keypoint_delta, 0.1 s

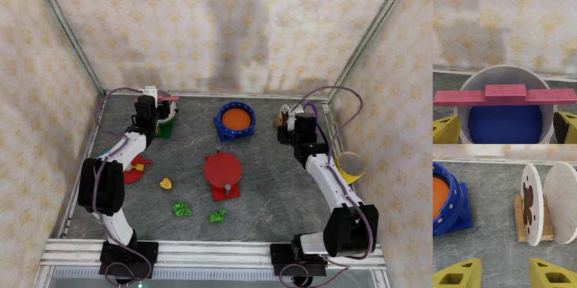R 285 803 529, -2 65 76, 100 -1 4, 32. L -236 804 657, -7 41 91, 100 0 7, 73. Camera 995, 2 87 50, 100 -2 0

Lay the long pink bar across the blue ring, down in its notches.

R524477464498470522508471520 L500500502502502500493501498
